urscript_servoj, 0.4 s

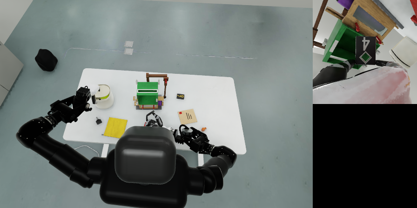R joints 33 -23 23 89 81 -9 -17, 388 18 64, 89 43 12, -29 76 -59, 36, tips -25 131 203, -32 183 214, -39 127 163, -60 130 156, -82 134 150. L joints -95 64 16 -96 69 -22 31, 454 340 147, -3 -12 -99, 100 0 -3, 77, tips 27 98 188, 26 206 194, 37 127 148, 58 132 141, 79 136 135. Camera -81 -48 1099, 47 2 -88, 4 -100 -1
servoj([0.5731, -0.3967, 0.4047, 1.5489, 1.4093, -0.1536, -0.2972]) # right
rq_move(156) # right
set_thumb([-0.025, 0.131, 0.203]) # right
set_index([-0.032, 0.183, 0.214]) # right
set_middle([-0.039, 0.127, 0.163]) # right
set_ring([-0.060, 0.130, 0.156]) # right
set_little([-0.082, 0.134, 0.150]) # right
servoj([-1.6571, 1.1215, 0.2854, -1.6759, 1.1958, -0.3768, 0.5326]) # left
rq_move(38) # left
set_thumb([0.027, 0.098, 0.188]) # left
set_index([0.026, 0.206, 0.194]) # left
set_middle([0.037, 0.127, 0.148]) # left
set_ring([0.058, 0.132, 0.141]) # left
set_little([0.079, 0.136, 0.135]) # left

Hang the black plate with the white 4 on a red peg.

servoj([0.4728, -0.2624, 0.4603, 1.5303, 1.5830, -0.1165, -0.1989]) # right
rq_move(200) # right
rq_move(30) # left
set_thumb([0.027, 0.099, 0.188]) # left
set_index([0.026, 0.205, 0.194]) # left
